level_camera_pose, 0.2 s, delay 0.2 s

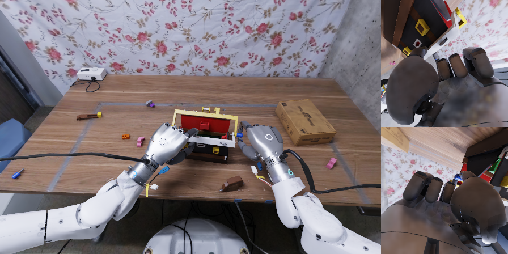R 165 510 439, -25 67 69, -24 65 -72, 12, tips -36 -151 232, -37 -172 233, -13 -138 139, 5 -143 129, 24 -149 124. L 5 486 403, 46 59 67, 18 -79 58, 16, tips -53 154 222, -52 179 223, -25 148 130, -6 153 123, 13 163 111. Camera 617, -1 73 69, 100 1 0
R541627360475567569476565428012t500500500i500500500m500500500r500500500l500500500 L501621351546559567518421558016t500500500i500500500m500500500r500500500l500500500

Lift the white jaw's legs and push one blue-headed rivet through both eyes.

R540627360474567569477565428000 L501622351545559567518421558000
